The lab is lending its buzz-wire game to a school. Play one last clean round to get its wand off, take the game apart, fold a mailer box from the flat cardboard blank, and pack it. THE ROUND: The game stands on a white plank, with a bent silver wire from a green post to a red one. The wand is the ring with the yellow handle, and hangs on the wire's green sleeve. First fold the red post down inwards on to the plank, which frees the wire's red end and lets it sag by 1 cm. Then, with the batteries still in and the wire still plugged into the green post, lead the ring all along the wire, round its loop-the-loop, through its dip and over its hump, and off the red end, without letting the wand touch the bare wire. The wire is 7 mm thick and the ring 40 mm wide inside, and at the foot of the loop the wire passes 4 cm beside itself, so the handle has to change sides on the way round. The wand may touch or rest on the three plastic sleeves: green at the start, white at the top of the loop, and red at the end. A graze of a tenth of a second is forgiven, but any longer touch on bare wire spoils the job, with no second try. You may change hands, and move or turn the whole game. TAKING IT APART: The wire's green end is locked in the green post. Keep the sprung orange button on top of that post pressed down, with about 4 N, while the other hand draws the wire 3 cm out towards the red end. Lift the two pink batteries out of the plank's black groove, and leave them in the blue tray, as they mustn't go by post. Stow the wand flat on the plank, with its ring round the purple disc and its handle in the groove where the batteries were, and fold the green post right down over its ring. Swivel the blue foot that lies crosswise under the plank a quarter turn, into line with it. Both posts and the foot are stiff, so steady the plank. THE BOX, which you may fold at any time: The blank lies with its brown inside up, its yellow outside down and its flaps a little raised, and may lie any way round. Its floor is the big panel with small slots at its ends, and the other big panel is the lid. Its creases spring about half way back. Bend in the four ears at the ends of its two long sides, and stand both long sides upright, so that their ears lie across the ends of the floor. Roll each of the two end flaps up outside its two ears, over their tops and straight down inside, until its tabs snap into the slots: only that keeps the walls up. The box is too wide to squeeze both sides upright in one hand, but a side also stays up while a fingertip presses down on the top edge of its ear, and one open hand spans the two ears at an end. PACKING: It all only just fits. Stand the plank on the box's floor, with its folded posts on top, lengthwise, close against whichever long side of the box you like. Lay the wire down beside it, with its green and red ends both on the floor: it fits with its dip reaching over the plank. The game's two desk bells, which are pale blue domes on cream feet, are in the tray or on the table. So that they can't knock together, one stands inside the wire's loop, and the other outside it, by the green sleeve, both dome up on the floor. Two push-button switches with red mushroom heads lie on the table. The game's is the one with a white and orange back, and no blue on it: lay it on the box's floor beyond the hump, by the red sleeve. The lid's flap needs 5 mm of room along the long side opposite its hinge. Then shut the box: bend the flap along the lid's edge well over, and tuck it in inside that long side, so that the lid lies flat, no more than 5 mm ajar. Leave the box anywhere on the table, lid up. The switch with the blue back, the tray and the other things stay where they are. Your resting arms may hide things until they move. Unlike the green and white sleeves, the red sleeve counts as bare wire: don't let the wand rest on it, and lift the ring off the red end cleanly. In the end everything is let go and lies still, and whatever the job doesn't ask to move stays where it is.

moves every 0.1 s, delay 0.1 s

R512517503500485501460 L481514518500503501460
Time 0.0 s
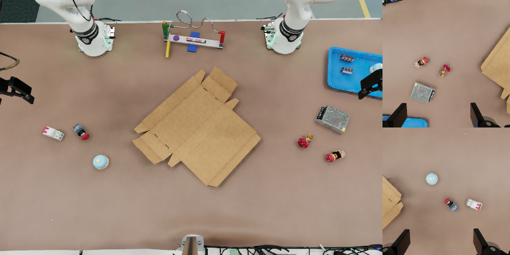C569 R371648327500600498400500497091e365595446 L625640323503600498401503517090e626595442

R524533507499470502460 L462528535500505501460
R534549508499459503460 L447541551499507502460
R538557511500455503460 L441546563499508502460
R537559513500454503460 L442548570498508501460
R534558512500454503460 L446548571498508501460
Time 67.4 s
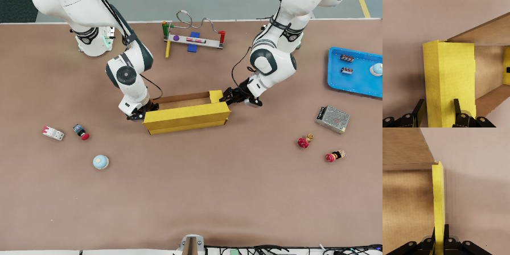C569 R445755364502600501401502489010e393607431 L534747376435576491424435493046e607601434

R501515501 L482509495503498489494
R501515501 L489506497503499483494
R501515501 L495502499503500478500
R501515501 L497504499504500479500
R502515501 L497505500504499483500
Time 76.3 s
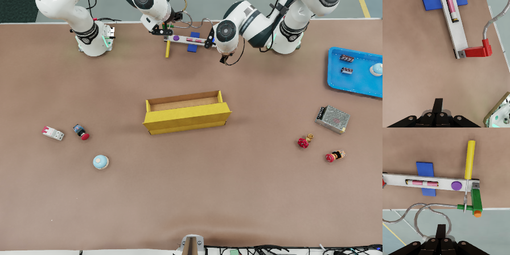C569 R480713471521580556402513518001e375592469 L544729436518587546552452570000e609593457

R513579507503500497500 L493501522517538517500
R509585501502500497500 L493501522518537518500
R508562499502500497500 L494501522518536519500
R509536500 L494501521519535519500
R513511501501500497500 L495501521519534520500
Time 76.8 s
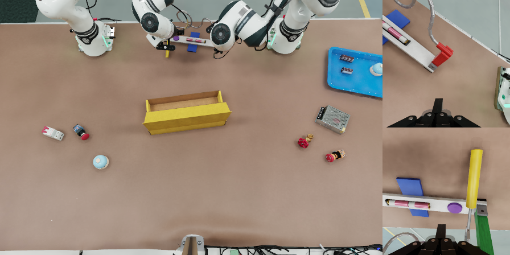C569 R478740472519580557402511518001e391596461 L544728447522579557588459523000e606594456

R517496501501500496500 L495501521520534521500
R516491500500501495500 L495502520519532522500
R513492501500501496500 L496502519518531522500
R509495501500500496500 L496503511512521515500
R504497500 L496503504506512508500
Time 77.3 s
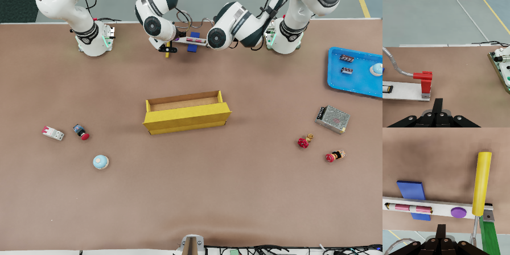C569 R482739473522579557403513518001e394598459 L544727457526571565596487476000e603595455

R501498499 L495502498502504502500
R500499498 L495502496
L495502495
L496502495
L496503496
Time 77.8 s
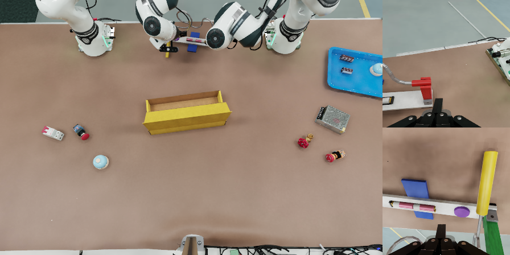C569 R483739472523579557403515518001e394598459 L543727457526571566596491472000e602595455

L498503497
L499503498
hold
hold
hold
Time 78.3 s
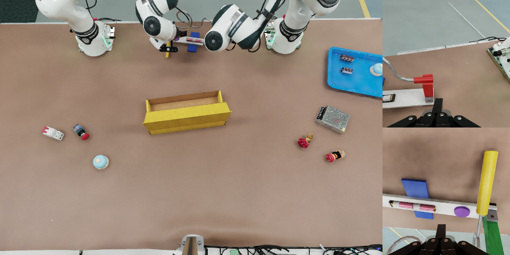C569 R483739472523579557403515518001e394598459 L542729456526570566596490472000e600596454

L501498500
L502498500
L502498500
L502498499
L502498499
L502498499
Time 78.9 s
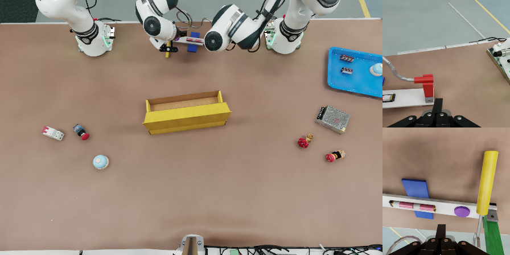C569 R483739472523579557403515518001e394598459 L542728457526570566596489473000e600596454

L502498499
L502498499
L502499499
L502499499
L502500499
L502500500
L502501500
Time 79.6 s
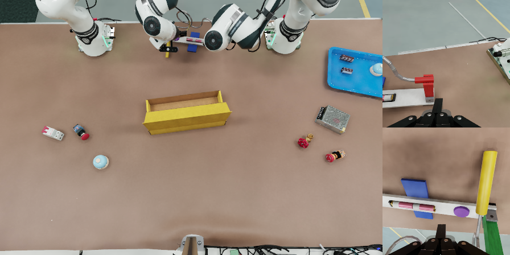C569 R482739472523579557403515518001e394598459 L542728456526571566596490473000e600596454

L502501500
L502501500
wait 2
R504509506 L503510509
R508517513 L505520518500500501500
R511524518 L507527524
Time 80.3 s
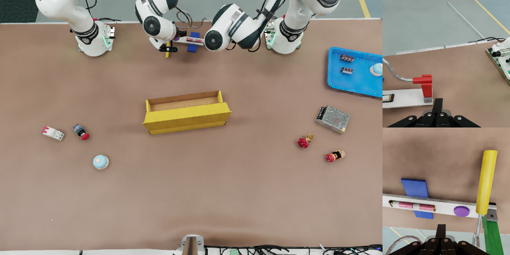C569 R483739473523578558403515519001e394598459 L543729457527570566595489472000e600596454

R512530520 L506531527
R512533519 L505531528
R514533516 L502529527502498503500
R514526510 L498523521502498503500
R514523506 L497522519502498503500
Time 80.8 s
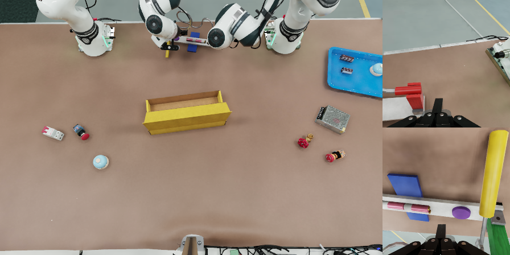C569 R484746480523579557403514519001e399600458 L549737465529571564595487471000e600596455

R513519503 L497520517502498503500
R512517502 L497519517502498503500
R511518503 L495516513502499503500
R511519503 L493512510502499503500
R511518503 L490510507502498504500
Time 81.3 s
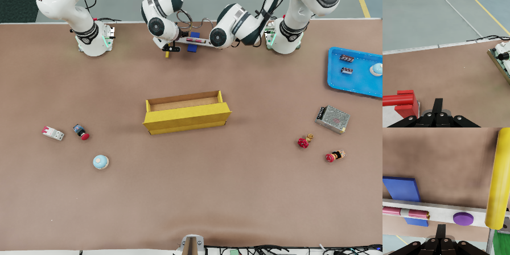C569 R485749481523579557403514519001e403602457 L552741469530571564595486471000e599596456

R510517502 L490509506502498504500
R510517501500500499500 L490509506502498504500
R509517500 L490508506502498503500
R509517500 L492507505502499502500
R507515501 L495506503
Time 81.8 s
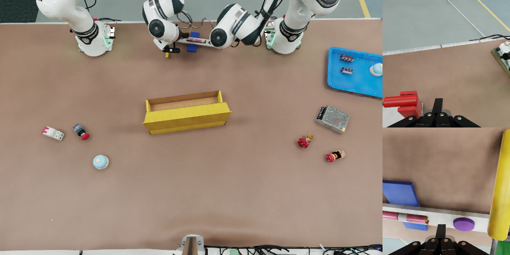C569 R485752481523579557403514519001e405604456 L550742470527571565595489472000e598597455

R506513502 L496503501
R506511502 L497501499
R507510501 L497499498
R507510501 L497498497
R507510501 L498498498
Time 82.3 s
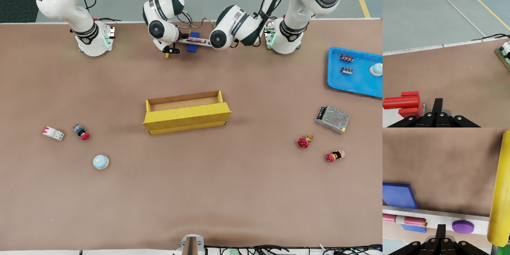C569 R485753482523578558403515519001e406604456 L549743471527571565595489472000e596597455

R507510501
R506509501
R505507500 L502499501
R504504500 L502499501
R501504499 L502499501
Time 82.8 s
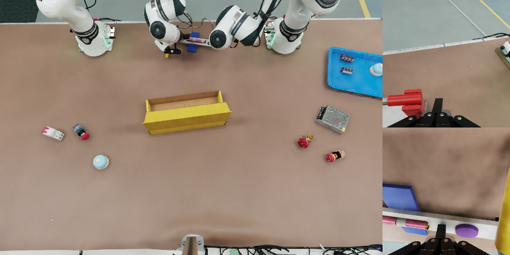C569 R486754482524578557403515519001e407605455 L549743470527571565596490472000e596597455

R499504499 L501499501
R498504499
R498504499
R498503499
R498503499
R500508498 L499500502
R501513498 L498501504501499499500
R500514498 L491500505
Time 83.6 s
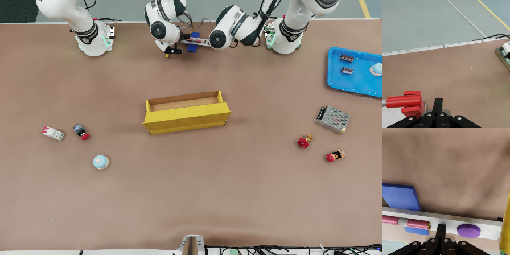C569 R487754482524578557403516519001e407606455 L549743471527571565595489472000e596598455

R497515499 L484500506
R495515499 L479498507
R494515499 L476496507
R494515499 L473496507
R494515499 L468496508
